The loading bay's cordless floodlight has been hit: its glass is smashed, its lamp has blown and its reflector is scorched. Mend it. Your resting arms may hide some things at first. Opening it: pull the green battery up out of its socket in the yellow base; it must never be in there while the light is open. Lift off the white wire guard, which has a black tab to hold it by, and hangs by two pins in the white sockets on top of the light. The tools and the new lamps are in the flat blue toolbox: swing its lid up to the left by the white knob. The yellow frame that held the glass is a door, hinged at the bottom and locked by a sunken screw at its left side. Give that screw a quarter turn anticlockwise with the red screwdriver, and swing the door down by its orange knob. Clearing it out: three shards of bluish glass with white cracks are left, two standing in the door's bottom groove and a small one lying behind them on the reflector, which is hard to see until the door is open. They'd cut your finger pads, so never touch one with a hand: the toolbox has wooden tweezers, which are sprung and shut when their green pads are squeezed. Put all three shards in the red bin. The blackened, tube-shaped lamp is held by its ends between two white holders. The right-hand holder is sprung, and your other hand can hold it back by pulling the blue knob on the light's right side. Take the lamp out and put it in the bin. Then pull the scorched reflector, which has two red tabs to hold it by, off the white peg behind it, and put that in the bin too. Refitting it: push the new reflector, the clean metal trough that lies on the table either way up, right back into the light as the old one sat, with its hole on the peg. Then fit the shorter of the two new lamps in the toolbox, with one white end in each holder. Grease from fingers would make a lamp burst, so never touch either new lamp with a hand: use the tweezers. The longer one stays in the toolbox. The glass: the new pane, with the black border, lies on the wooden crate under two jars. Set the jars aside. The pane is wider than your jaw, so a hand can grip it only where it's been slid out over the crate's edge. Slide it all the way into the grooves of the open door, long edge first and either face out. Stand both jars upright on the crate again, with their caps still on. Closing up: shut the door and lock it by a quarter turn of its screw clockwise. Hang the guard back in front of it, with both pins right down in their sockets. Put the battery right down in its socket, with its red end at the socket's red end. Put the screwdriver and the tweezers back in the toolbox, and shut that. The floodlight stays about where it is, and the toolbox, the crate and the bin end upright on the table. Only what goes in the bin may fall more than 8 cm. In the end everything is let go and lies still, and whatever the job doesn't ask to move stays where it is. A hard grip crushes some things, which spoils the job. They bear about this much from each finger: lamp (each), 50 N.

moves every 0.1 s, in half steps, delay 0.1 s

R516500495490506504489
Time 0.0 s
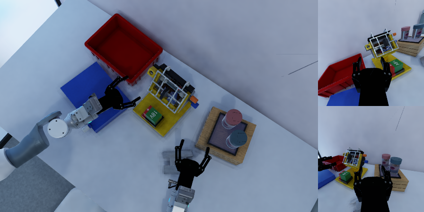C573 R526719286529493596596498471072e476731149 L478725334585500552550527418073e353724255

R530502493482512509490
R542494488478516511493
R545492486475516515500
R547488484475516515500
R549486486475518513500
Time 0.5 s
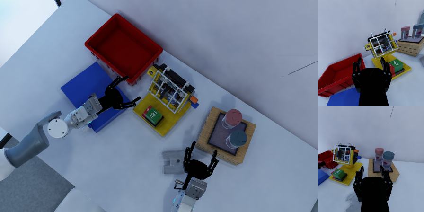C573 R536722283540519590591501459063e478731152 L478725334585500552550527418073e353724255

R550488490475518513500
R546484494478516511500
R532484499488510506500
R526488503490508506500
R526498501488508506500
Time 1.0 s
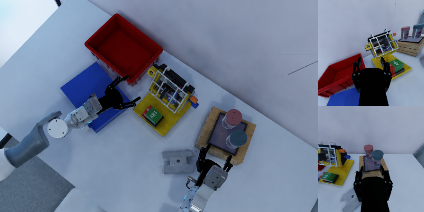C573 R546722281548540579585501448063e482730162 L478725334585500552550527418073e353724255

R524492503492506504500
R520496503492506504500
R516496503494506504500
R514494503496504504500
R516498501494504504500e519490513
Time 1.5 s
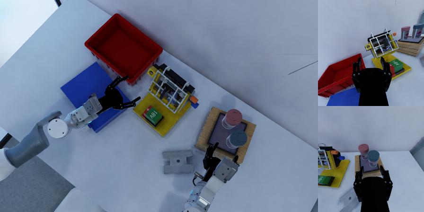C573 R551721281549547573583501444063e485729169 L478725334585500552550527418073e353724255

R516498501494504502500e521488515
R514496501494502500500
R506498502
R502496502
hold
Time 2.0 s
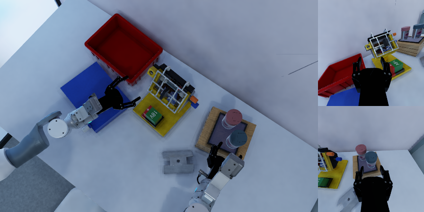C573 R553721281550550571582500442063e488727172 L478725334585500552550527418073e353724255

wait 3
R511512518
R519522531
R515518523
R515512519
R515512521
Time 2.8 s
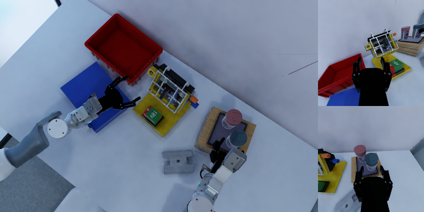C573 R556725286550550571582500442063e489726174 L478725334585500552550527418073e353724255

R515512519
R511508516
R508506512
R506506512
R506506512e514492499
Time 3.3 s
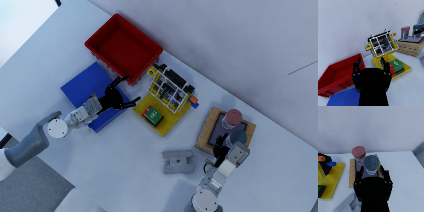C573 R559727290550550570582500442063e491724176 L478725334585500552550527418073e353724255

R506506512e516492499
R512506510
R508504508
R504500504
hold
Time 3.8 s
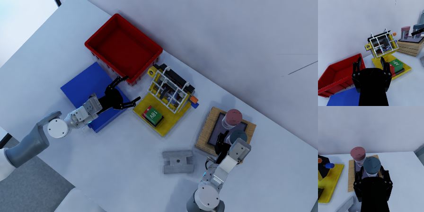C573 R560729292550550570582500442063e493723177 L478725334585500552550527418073e353724255

hold
hold
R500498498500502500460
R502498498500502500460
R500500500500500500460
R500502498500500500460
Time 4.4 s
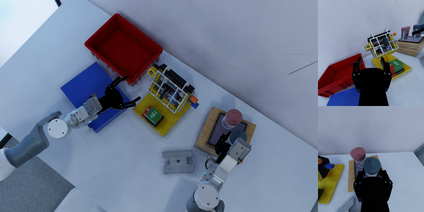C573 R560728292550550570581500442047e493723177 L478725334585500552550527418073e353724255

R502500498500500500460
R500500498500500500460
R500476500
R500452500
R502458502
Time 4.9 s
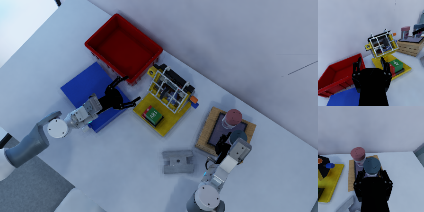C573 R560725292550551570581500442047e493723177 L478725334585500552550527418073e353724255

R500480504
hold
hold
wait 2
L505500484510504506460
L511500468518510509460
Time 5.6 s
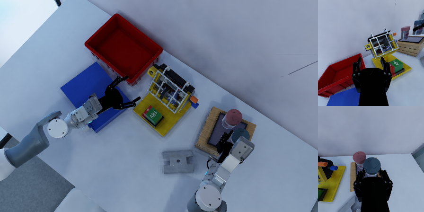C573 R560722292550550570581500442047e494722179 L478725333586500552549530418061e352723255

L516500453525514513461
L518502449529516515479
L520504447529516515491
L518504449529516515500
L518506447529516515500
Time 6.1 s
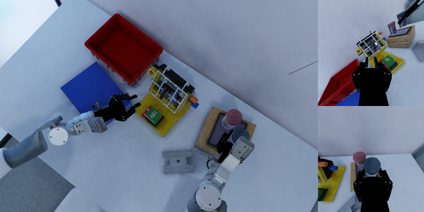C573 R560722292550550570581500442047e494722179 L483725321592500540533555423023e349721258

L518508449529516515500
Re512496490 L520510447529516515500
Re514494489 L520510447531516515500
R525480487500496498490 L518512449529516515500
R543462478502492500490 L516512455525514513500
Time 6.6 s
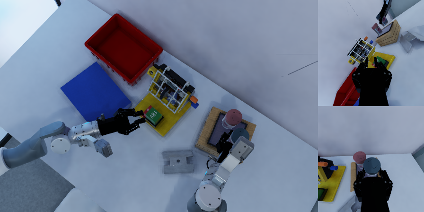C573 R561722292548550572583500444047e498720177 L487729308596504527514577438023e348719261

R547460476500496500490 L511508470518510509500
R552480492500494500490 L511508472516510507500
R562492505500490500490e561450483 L511510468518510509500
R578496503500492500490e563442485 L513512463518510511500
R570516503500494500490 L513512465518510509500
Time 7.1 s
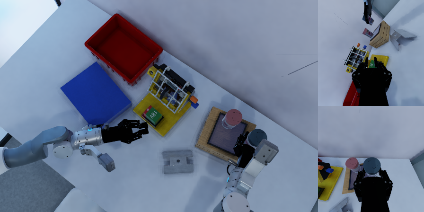C573 R575717291542550576587501451047e508712174 L490732299598509520502587451023e348718263

R560542504498494500490 L513512465520510509500
R554556504498496500490 L511514466520510509500
R538534498 L507508480512508506500
R530540497498500502490 L507508480510508508500
R534552501500498500490 L509514474516508509500
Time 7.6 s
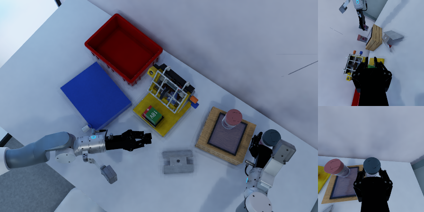C573 R585726293539550577589501455047e513706175 L493735292598514514492593464023e349717265

R540566496500498500490 L513514465518510509500
R526542497 L509508478512506506500
R524540495 L511508476514508505500
R524540499502500502490 L513514469518510509500
R524546497 L513514467516510509500
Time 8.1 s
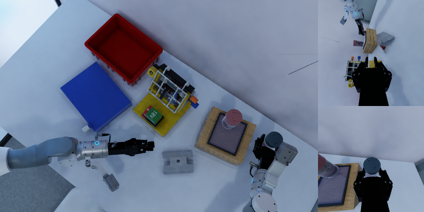C573 R591740293537550578590501457047e514704178 L495739285598520509482596480023e350716267

R520524497 L509504480510506504500
R514518497 L509506480510506504500
R512516496 L509510478512506506500
R510518496 L507510478510506506500
R510512498 L507504482508506504500
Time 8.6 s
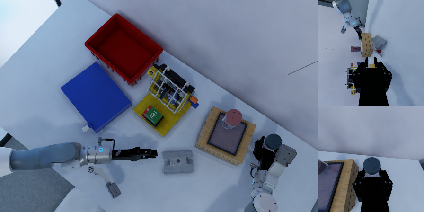C573 R593746293536551578590501457047e514703182 L497742280597524506476597491023e352716268

R510510498 L507504486508504504500
R510508496 L505504486508504504500
R508508496 L505504484506504504500
R508510496500500500490 L505504486506504504500
R508506496 L506502488506504502500
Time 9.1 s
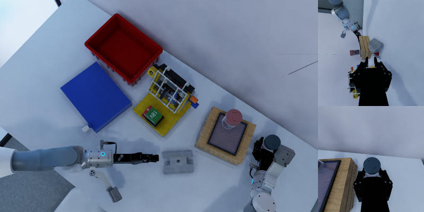C573 R593749293536551578591501458047e513703183 L498744277596528504473596498023e353716269

R510502494 L504498494
R508502494 L502498498
R508502494
R508502494
R508502494
R506502494
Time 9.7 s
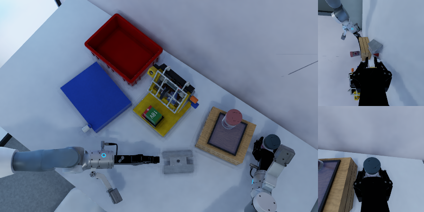C573 R594749293535551579591501458047e514702184 L498743276596528504472596499023e353716269

R506502494
R504502496
hold
hold
R500502498500502500516
